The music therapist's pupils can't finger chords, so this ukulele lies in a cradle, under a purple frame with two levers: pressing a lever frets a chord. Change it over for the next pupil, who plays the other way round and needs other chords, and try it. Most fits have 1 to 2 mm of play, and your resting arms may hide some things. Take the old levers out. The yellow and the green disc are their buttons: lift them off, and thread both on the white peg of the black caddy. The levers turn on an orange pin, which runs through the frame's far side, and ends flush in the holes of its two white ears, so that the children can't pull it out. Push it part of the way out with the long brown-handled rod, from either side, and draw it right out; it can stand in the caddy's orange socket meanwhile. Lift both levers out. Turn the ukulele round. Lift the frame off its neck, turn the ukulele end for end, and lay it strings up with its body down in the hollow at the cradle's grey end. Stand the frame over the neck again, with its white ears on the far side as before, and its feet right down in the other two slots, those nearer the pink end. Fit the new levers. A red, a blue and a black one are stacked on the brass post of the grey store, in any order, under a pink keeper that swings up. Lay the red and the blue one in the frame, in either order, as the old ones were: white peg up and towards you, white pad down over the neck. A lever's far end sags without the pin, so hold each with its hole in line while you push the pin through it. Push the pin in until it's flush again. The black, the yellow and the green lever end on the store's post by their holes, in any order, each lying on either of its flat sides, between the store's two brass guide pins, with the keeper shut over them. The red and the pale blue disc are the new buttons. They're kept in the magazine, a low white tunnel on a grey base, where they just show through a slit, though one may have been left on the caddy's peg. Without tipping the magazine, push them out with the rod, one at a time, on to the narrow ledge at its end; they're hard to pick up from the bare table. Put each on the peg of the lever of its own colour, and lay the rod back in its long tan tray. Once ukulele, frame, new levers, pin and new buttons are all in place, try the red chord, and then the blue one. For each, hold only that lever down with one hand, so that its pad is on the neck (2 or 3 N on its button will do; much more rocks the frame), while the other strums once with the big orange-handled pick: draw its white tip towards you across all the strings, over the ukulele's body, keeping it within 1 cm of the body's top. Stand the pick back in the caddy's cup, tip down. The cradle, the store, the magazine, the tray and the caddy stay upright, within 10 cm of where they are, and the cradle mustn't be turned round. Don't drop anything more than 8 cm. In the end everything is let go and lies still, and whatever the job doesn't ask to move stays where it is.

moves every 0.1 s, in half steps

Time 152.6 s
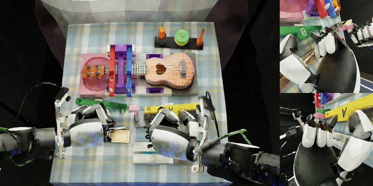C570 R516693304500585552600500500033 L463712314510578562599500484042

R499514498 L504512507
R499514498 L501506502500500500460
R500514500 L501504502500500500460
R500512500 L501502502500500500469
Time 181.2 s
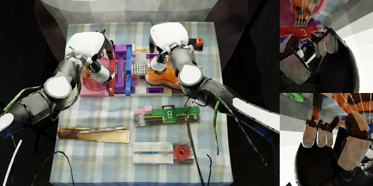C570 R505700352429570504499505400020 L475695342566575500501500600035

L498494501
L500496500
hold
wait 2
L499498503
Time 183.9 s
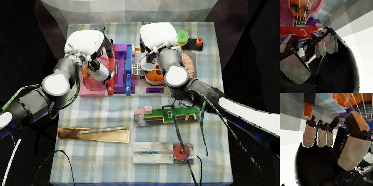C570 R498700353430571507497507400020 L475694343566575499501500600035

R479498496
R482498497
R486498496
R489498497
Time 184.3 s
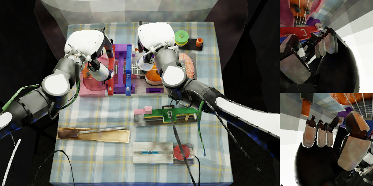C570 R497700353430571507497507400020 L475694343566575499501500600035

R491498496
R491498496
R491498496
R492498498
R492500498
R496500498
hold
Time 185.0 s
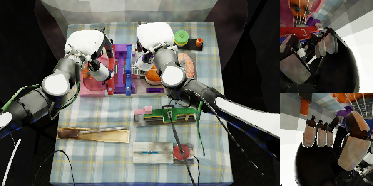C570 R496700353430571507497507400020 L475694343566575499501500600035

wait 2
R496500498
R494500497
R492500498
R489500497
R492502498
hold
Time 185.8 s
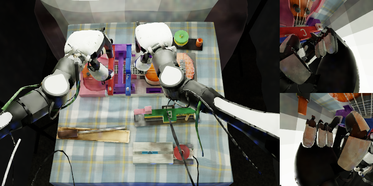C570 R495700353430571507497506400020 L475694343566575499501500600035

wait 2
R496502500
R494500501
R493500500
R495500499
R495500499
R495500499
R495500499
R495500499
R495500499
R495500499
R496500498
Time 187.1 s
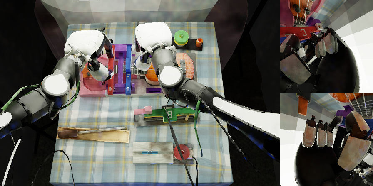C570 R495700353430571507497507400020 L474694343566575499501500600035

R496500498
R496500498
R496500498
R496500498
R496500498
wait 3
R525486499499500498500 L500500500500500500517
R550474498 L500498500500500500517
R576456476502518483540 L500498500500500500515
R601444459504536467540 L499498498500498500509
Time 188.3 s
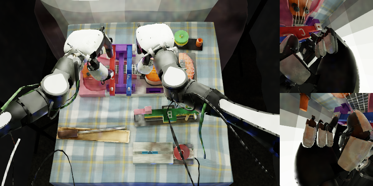C570 R496696349432573505499505400028 L474693343566575499501500600039

R604440428505538460535 L495496499500500500507
R604444409504534456521 L493492500500500500505
R590468389503514461513 L478474494503498505505
R576486377501496469509 L462458487504498511500
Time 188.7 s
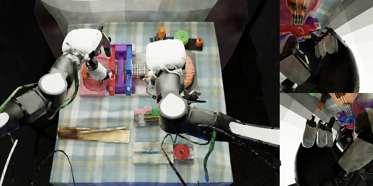C570 R508686328454587514489511401057 L472691342564577500501499600041

R572506370498486469507 L451464464514492531487
R575516370497486463506 L449480444522488550487
R570530373496486458505 L458500416517486557491
R563540377495484456500 L461514402512486560500
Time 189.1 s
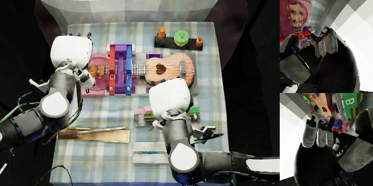C570 R516690302473596506508508401059 L460686334533593517494484599034

R557548383493484453500 L463532390500486556500
R553548388493486453500 L463542385492484553500
R540548426496492465500 L463552385484488535500
R528550456497498479500 L465558389480494521500
